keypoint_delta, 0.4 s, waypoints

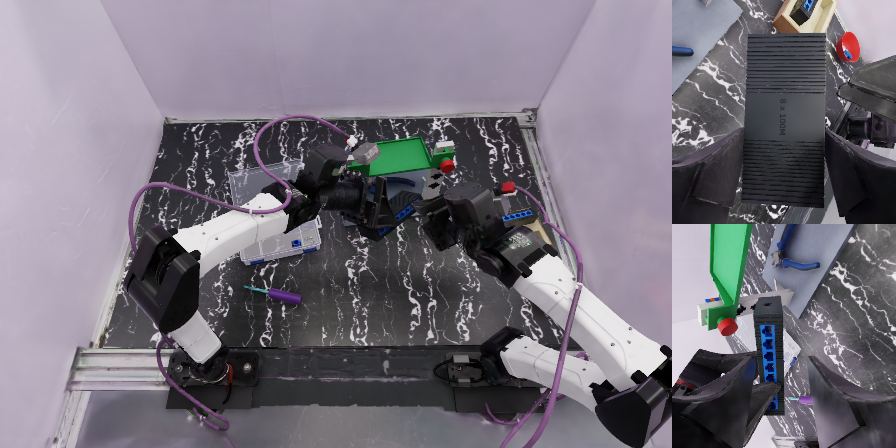R 165 717 446, -13 61 78, 43 75 -51, 48. L 82 743 463, 82 50 28, 55 -57 -61, 67. Camera 939, -2 86 51, 100 2 0

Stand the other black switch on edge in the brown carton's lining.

R497491502501486507503496506 L500500500491510510509490490
